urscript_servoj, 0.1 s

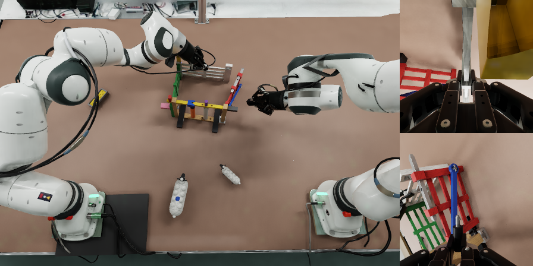R joints 30 1 8 -148 125 158 -39, 387 -191 141, 31 65 -69, -55 -47 -69, 14. L joints -16 52 -25 -83 -30 144 -89, 597 -2 101, -8 -64 -77, 99 -13 1, 15. Camera -85 30 1055, 34 0 -94, -1 -100 0
servoj([0.5295, 0.0212, 0.1416, -2.5868, 2.1824, 2.7506, -0.6759]) # right
rq_move(215) # right
servoj([-0.2751, 0.8989, -0.4391, -1.4539, -0.5149, 2.5218, -1.5482]) # left
rq_move(212) # left

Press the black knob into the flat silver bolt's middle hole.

servoj([0.4736, 0.0124, 0.0905, -2.5979, 2.2846, 2.5104, -0.4810]) # right
rq_move(255) # right
rq_move(254) # left
